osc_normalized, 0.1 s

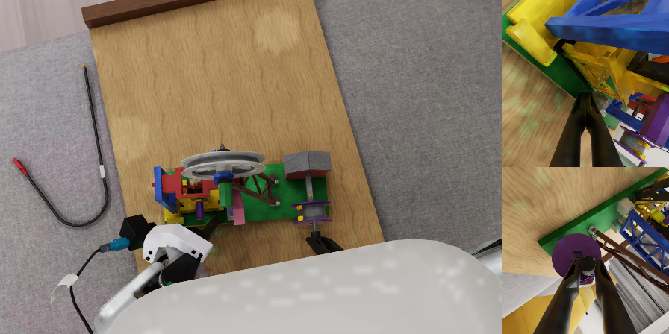R 188 -77 87, 69 37 -62, 9 81 58, 12. L 244 51 34, 53 -48 -70, 52 -47 71, 0. Camera 163 17 781, 19 -4 -98, -20 -98 0

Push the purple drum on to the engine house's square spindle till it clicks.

[0.007, 0.001, 0.001, 0.000, 0.000, 0.000, 1.00, 0.000, 0.000, 0.000, 0.000, 0.000, 0.000, 1.00]
